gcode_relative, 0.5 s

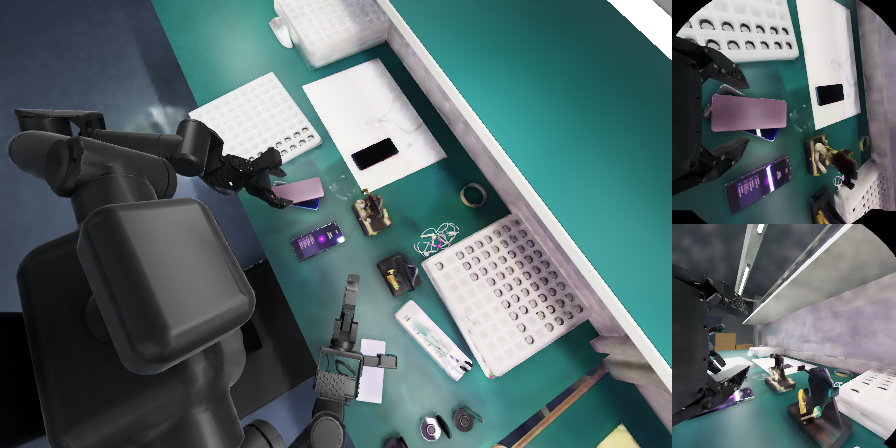R 295 -44 188, 60 80 0, 0 0 -100, 92. L 255 301 51, 56 -12 -82, -21 -98 0, 93. Camera 204 -114 926, 15 27 -95, 89 -46 1

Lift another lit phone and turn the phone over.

T1 G91 G1 X0.0 Y0.0 Z0.0 A0.0 B0.0 C0.0 S91.5
T2 G91 G1 X14.9 Y-3.9 Z-18.3 A0.0 B0.0 C0.0 S94.4
